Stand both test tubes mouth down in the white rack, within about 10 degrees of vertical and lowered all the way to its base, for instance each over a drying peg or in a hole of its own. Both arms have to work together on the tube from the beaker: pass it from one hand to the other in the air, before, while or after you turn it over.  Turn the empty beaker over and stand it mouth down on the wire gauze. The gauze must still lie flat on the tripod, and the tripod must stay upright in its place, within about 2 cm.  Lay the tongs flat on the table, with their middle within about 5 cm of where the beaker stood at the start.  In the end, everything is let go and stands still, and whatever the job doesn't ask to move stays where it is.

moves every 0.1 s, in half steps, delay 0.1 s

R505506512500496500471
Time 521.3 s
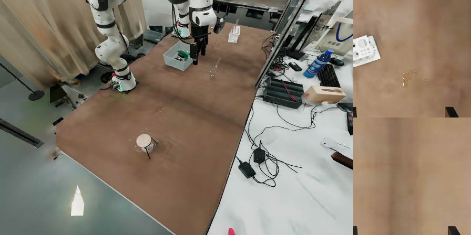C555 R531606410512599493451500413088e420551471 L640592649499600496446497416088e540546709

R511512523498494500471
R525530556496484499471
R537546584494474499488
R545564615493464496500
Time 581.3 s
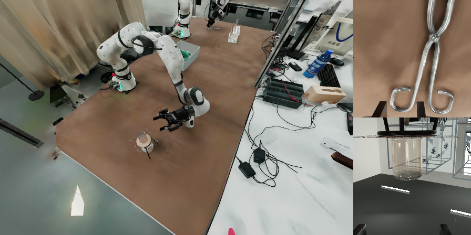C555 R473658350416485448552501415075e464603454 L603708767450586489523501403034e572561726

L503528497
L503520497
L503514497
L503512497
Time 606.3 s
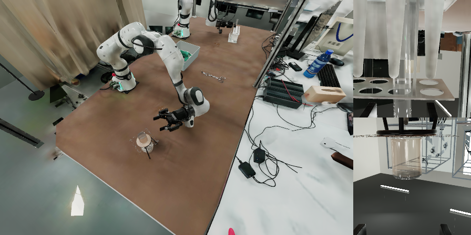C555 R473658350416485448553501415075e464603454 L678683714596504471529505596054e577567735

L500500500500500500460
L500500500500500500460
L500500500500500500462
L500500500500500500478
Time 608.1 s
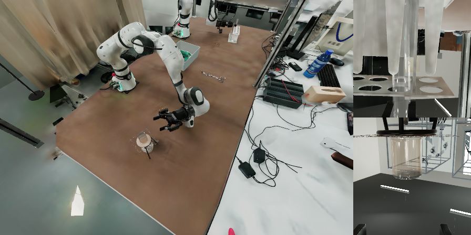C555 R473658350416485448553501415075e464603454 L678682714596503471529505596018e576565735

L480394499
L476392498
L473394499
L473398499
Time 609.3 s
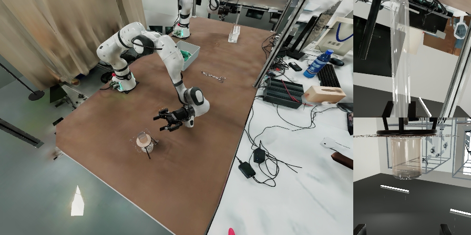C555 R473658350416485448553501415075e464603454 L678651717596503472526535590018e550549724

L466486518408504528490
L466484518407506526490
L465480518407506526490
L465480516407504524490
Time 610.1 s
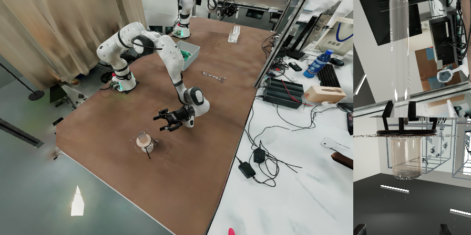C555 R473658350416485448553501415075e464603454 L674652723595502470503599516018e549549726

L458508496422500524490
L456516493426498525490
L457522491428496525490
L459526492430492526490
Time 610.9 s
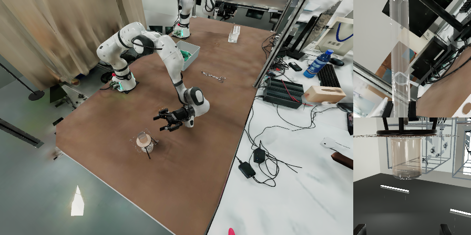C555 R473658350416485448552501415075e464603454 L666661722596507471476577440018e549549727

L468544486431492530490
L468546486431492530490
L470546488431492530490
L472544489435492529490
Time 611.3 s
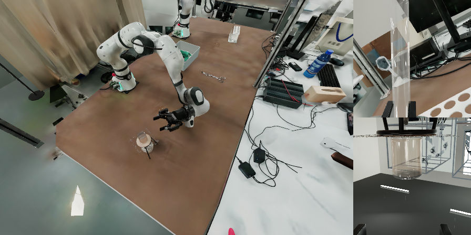C555 R473658350416485448553501415075e464603454 L662667720595512472470546417018e550549728

L471540493435492527490e450548708
L474532498436490525490e438560730
L481518495433492520490e424578751
L492494492437494513490e417582741
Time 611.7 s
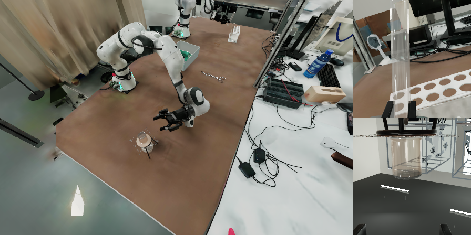C555 R473658350416485448553501415075e464603454 L657677719594521473468526409018e551552737

L504472493445494505490e411584723
L517454498458496496490e420572678
L524452502472498489490
L517468498486500490490
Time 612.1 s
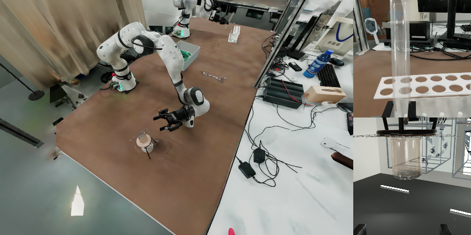C555 R473658350416485448553501415075e464603454 L655678719594522472471502404018e544558758

L508486484497504495490
L502492476503508497490
L499492481505508497490
L498494485507508498490
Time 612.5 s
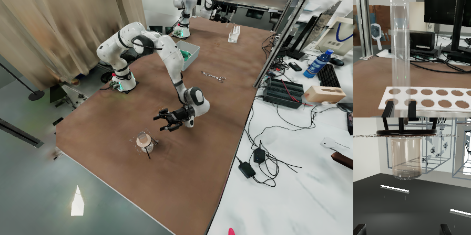C555 R473658350416485448553501415075e464603454 L657676720595518473473497404018e540563767

L497494487507506498490
L497494487507506498490
L497494487507506498490
L497496487507506498490
L497496489507506498490
L496496491505506497490
L496498491505506497490
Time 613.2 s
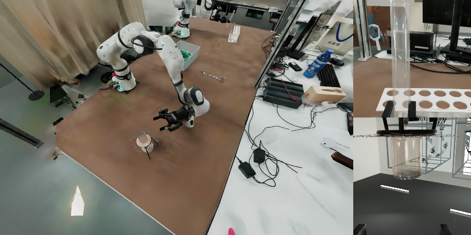C555 R473658350416485448553501415075e464603454 L657676719594518472472498404018e540563766

L496498491505506497490
L496498493505506497490
L496498493505504497490
L496498493504504499490
L496498493504504499490
L496498493504504499490
L498498493504504499490
L498498493505504497490
L497498495
L497498495
L497498495
L497498495
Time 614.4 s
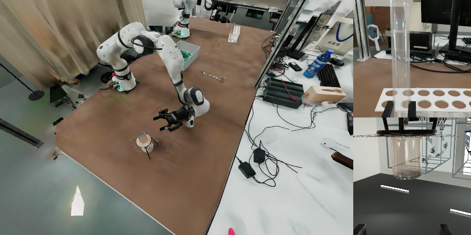C555 R473658350416485448553501415075e464603454 L657676719594518472472499404018e540563766

L497498495
L497498495
L497498497
hold
hold
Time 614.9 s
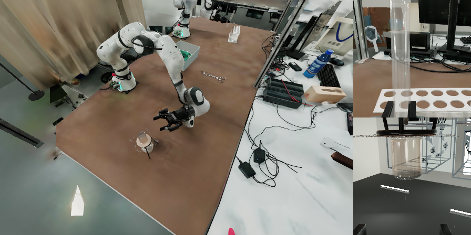C555 R473658350416485448553501415075e464603454 L657675718594518471470500404018e540563767

hold
L502498499
L507498498499500498490
L516498496498500493490e494548556
L527496492495500486490e496572580
L542496490492500482490
L551500492489498479490
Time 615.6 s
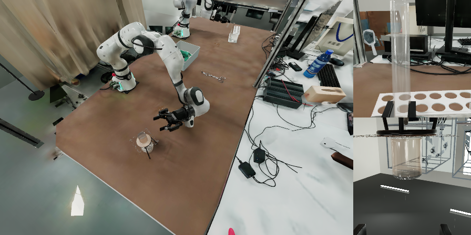C555 R473658350416485448553501415075e464603454 L658674717594515469469502405018e540565769

L556504491487496478490e515634611
L557508487486496480490e519638604
L552510488488496483490
L545514493489496485490
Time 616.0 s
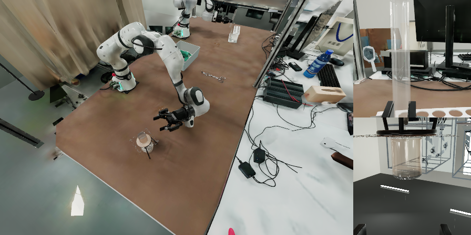C555 R473658350416485448552501415075e464603454 L665673716595504469469503405018e542577780

L532518496492496492490e511596554
L522520495493498496490e506578541
L516516496
L509518498
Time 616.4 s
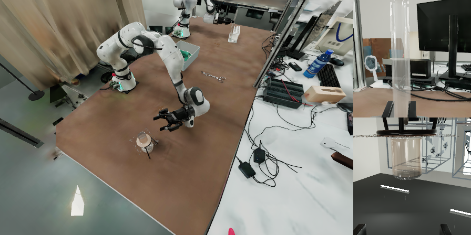C555 R473658350416485448552501415075e464603454 L669674715595498470470501405018e544588787

L506516500
L502514499e496530516
L503514497e497528514
L503512497
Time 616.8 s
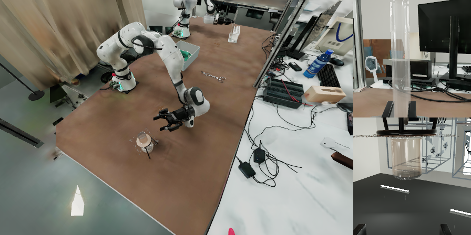C555 R473658350416485448552501415075e464603454 L670675715595497470470500405018e544591788

L503510497
L502510499
L502508499
L502506499
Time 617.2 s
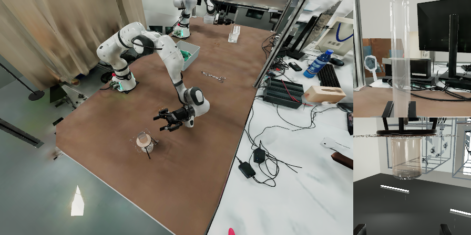C555 R473658350416485448552501415075e464603454 L670675715595498470470500405018e544592789

L500506500
L500506500
L500506500
L500506500
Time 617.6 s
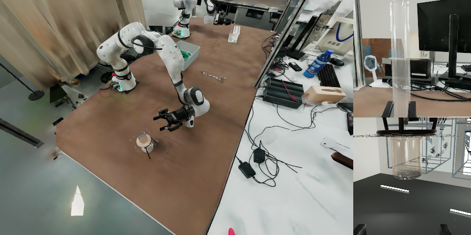C555 R473658350416485448552501415075e464603454 L670676715595498470470500405018e544593789

L500506502
L500506500
L500504502
L500504502
L500504502
L500504502
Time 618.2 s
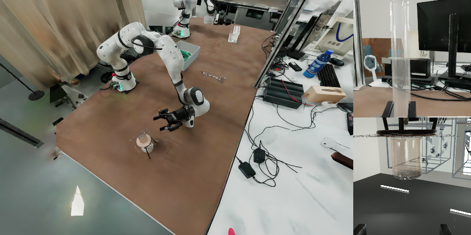C555 R473658350416485448552501415075e464603454 L670676714595498470470500405018e544593789

L500504502
hold
hold
hold
hold
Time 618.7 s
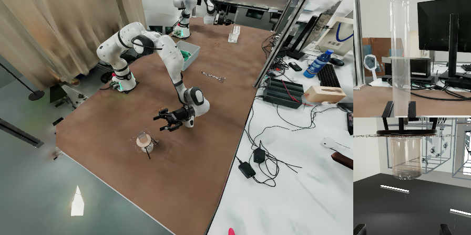C555 R473658350416485448552501415075e464603454 L670676715595498470470500405018e544594790

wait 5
L500502500
L500506500
L500508500e496520509
L500514500e497526512
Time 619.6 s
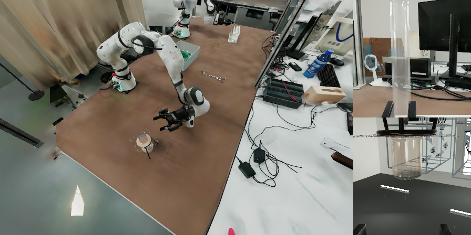C555 R473658350416485448552501415075e464603454 L670677715595498470470500405018e543595790

L502516499
L502518500
L502520500
L502518499
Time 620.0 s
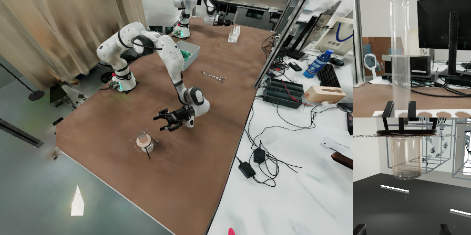C555 R473658350416485448552501415075e464603454 L670679715595498470470500405018e543597791

L503516497e501530511
L503512497e502526509
L505508495
L505504497
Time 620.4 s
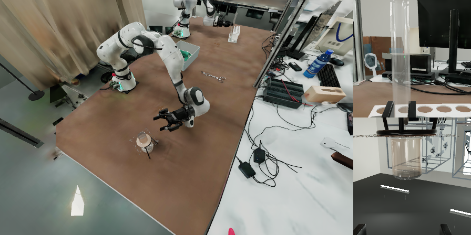C555 R473658350416485448552501415075e464603454 L670681715595498470470500405018e543600793

L502502499
hold
hold
hold
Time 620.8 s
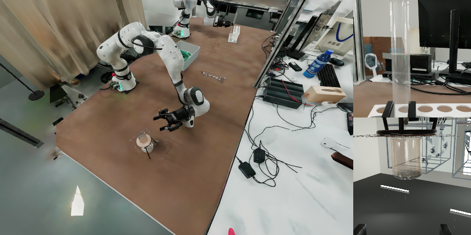C555 R473658350416485448552501415075e464603454 L670681715595498470470500405018e543602793

L500506498
L499512498
L499526498
L499534496
L503540497
L505542495
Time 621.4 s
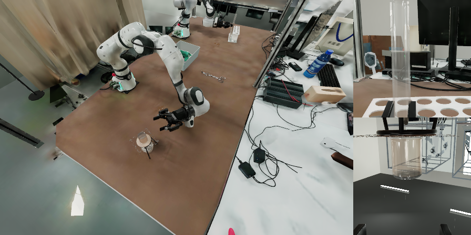C555 R473658350416485448552501415075e464603454 L669685715595498470470500405018e543604794

L508534494
L510526494
L509516496
L509508496
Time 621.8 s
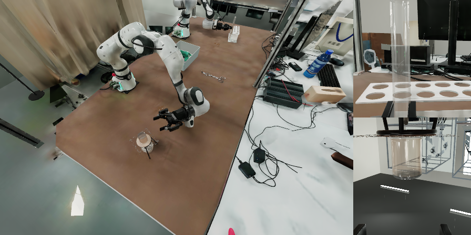C555 R473658350416485448552501415075e464603454 L669691715595499470470499405018e545608794

L507500498
L507496498
L505494497501500496514
L505494497501500496512
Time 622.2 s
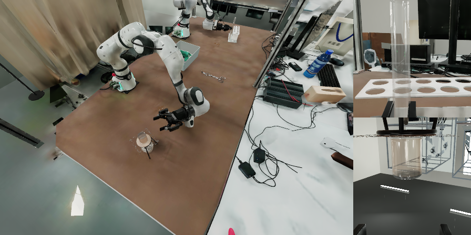C555 R473658350416485448552501415075e464603454 L670692715595499470470499405018e545610794

L505496497501498496512
L505496497500498498505
L503496497
L503496497
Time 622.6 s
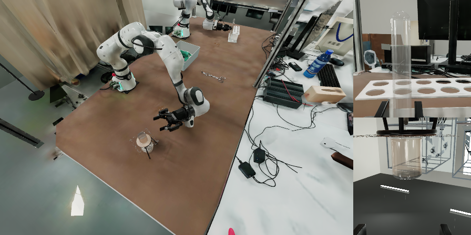C555 R473658350416485448552501415075e464603454 L670692715595498470470500405030e545610794

L503496497
L503496497e504502499
L502496499
L502498499
L502498499
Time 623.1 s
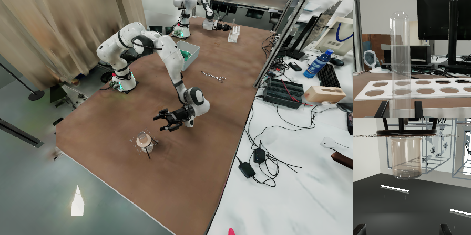C555 R473658350416485448552501415075e464603454 L670691715595498470470500405030e546610794

L502498499
L504498501
L504498501
L504498501
L504498501
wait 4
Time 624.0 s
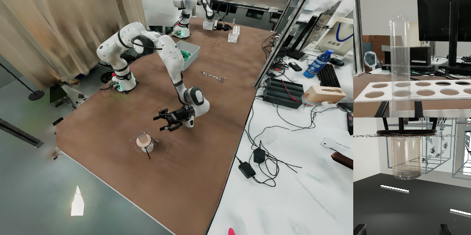C555 R473658350416485448552501415075e464603454 L670691715595498470470500405030e546610794

hold
L495500503
L488500505
L473498510
L455496515
L435484521503500503500
L417472525507500504500
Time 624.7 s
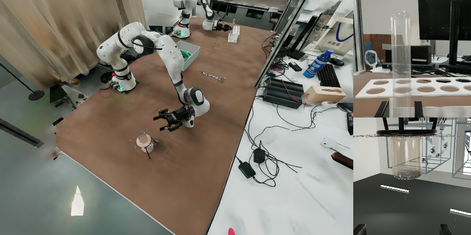C555 R473658350416485448552501415075e464603454 L669692715596498471471500404030e544610795

L407460526513502505500
L401452525516504508500
L414456515516508508500
L428466509515510508500
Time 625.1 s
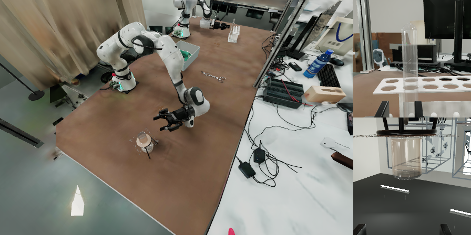C555 R473658350416485448552501415075e464603454 L660689720597500474474502404030e535606796

L447480499513510507500
L463488493509508506500
L474492489505508505500
L479494493503506505500
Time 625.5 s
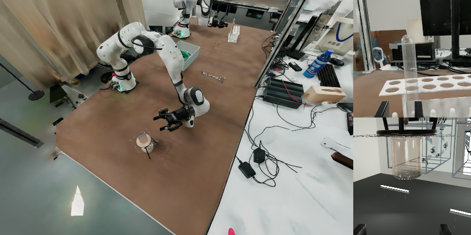C555 R473658350416485448552501415075e464603454 L655686721596503473473507404030e530598794

L481494495503506505500
L483494496503506505500
L483494496503506505500
L483494496503506505500
L483494496503506505500
L483494496503506505500
L482496498501504504500
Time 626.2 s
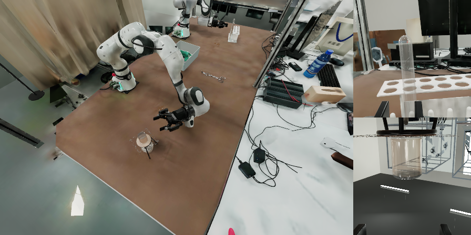C555 R473658350416485448552501415075e464603454 L654686720596503472472507404030e530597794

L485496502
L488498505
L494498507
L496498507
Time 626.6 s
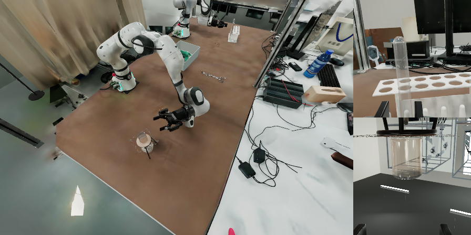C555 R473658350416485448552501415075e464603454 L653685719595505470470507405030e530594793

L498498508
L499498506
L499498506
L499498504
L499498504
L499498506
L499500506
L499500506
L499500506
L499500504
L499500504
L499500504
L499500504
L499500504
L499500504
hold
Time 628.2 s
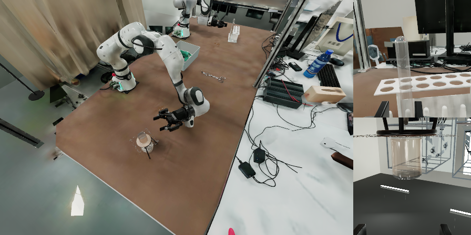C555 R473658350416485448552501415075e464603454 L652685720595505471470507405030e530594792

hold
hold
hold
hold
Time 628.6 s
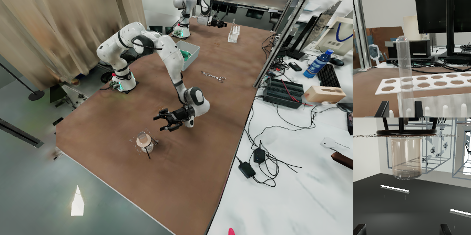C555 R473658350416485448552501415075e464603454 L652685720595505471470507405030e530594792

hold
hold
hold
hold
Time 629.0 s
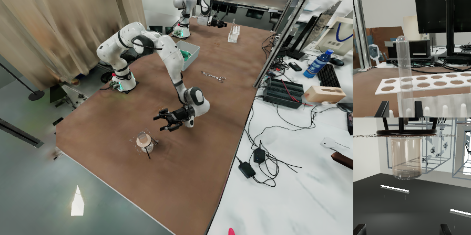C555 R473658350416485448552501415075e464603454 L652685720595505471470507405030e530594792

done
